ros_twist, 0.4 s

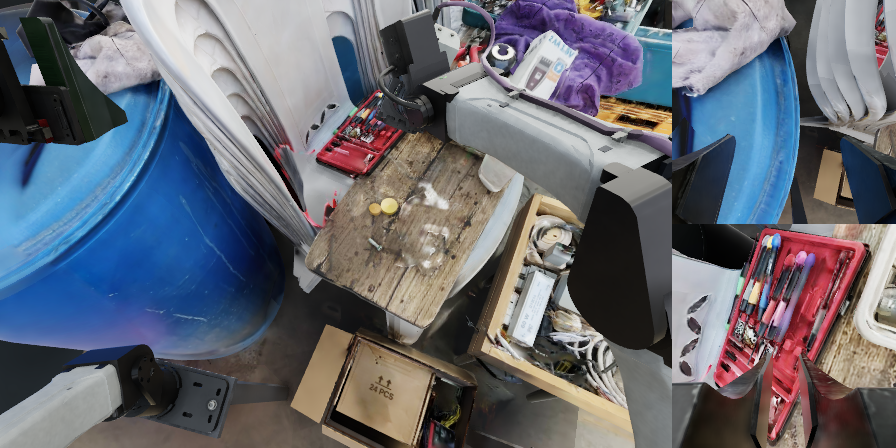R 522 37 77, 74 20 -65, -5 -94 -34, 21. L 276 364 305, 82 1 -57, 2 -100 0, 87. Camera 62 0 558, 42 18 -89, 20 -97 -10

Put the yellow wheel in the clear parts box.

right_twist: {linear: {x: -0.071, y: -0.007, z: 0.028}, angular: {x: -0.26, y: -0.03, z: 0.65}}
right_gripper: {position: 0.021}
left_twist: {linear: {x: 0.000, y: 0.000, z: 0.000}, angular: {x: 0.00, y: 0.00, z: 0.00}}
left_gripper: {position: 0.087}
